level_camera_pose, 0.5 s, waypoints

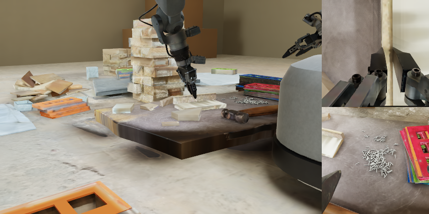R 448 77 1096, -54 60 59, 73 -2 68, 101. L 122 221 1135, 31 94 15, 39 1 -92, 11. Camera 260, 0 23 97, 100 1 0
R612519524446560559573498568101 L531555534531594515539501408011

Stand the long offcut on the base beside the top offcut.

L531556534531594515539502408003
